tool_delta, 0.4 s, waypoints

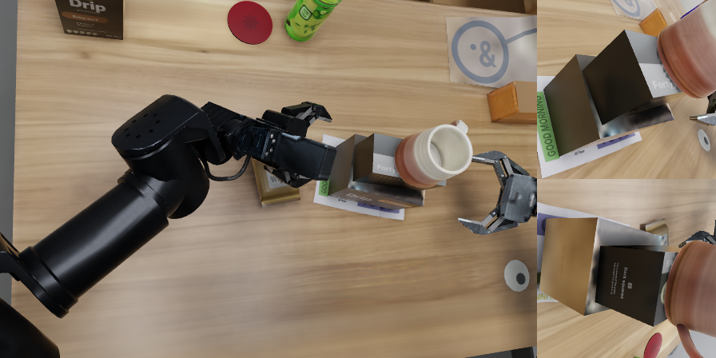R 561 659 134, -78 56 27, 18 -21 96, 106. L 284 653 186, 85 52 8, -17 42 -89, 92. Camera 762, 29 94 18, 96 -29 0

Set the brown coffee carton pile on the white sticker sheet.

R503501493500499500501 L502497493501500499514
